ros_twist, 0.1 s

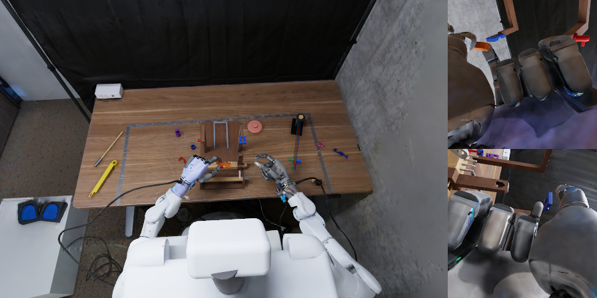R 426 -156 211, 20 96 17, -87 10 48, 28, tips -61 -147 236, -57 -182 236, -27 -148 136, -6 -149 133, 15 -156 127. L 416 3 216, 45 -74 -49, 70 -4 71, 9, tips -49 163 225, -50 180 226, -23 156 128, -5 159 123, 14 165 116. Camera -113 17 1304, 48 -2 -87, -4 -100 0

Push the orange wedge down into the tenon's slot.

right_twist: {linear: {x: -0.052, y: 0.154, z: -0.025}, angular: {x: 0.44, y: 0.38, z: -0.30}}
right_gripper: {position: 0.030}
right_thumb: {thumb_x: 0.000, thumb_y: 0.000, thumb_z: 0.000}
right_index: {index_x: 0.000, index_y: 0.000, index_z: 0.000}
right_middle: {middle_x: 0.000, middle_y: 0.000, middle_z: 0.000}
right_ring: {ring_x: 0.000, ring_y: 0.000, ring_z: 0.000}
right_little: {little_x: 0.000, little_y: 0.000, little_z: 0.000}
left_twist: {linear: {x: 0.000, y: 0.000, z: 0.000}, angular: {x: 0.00, y: 0.00, z: 0.00}}
left_gripper: {position: 0.000}
left_thumb: {thumb_x: 0.000, thumb_y: 0.000, thumb_z: 0.000}
left_index: {index_x: 0.000, index_y: 0.000, index_z: 0.000}
left_middle: {middle_x: 0.000, middle_y: 0.000, middle_z: 0.000}
left_ring: {ring_x: 0.000, ring_y: 0.000, ring_z: 0.000}
left_little: {little_x: 0.000, little_y: 0.000, little_z: 0.000}
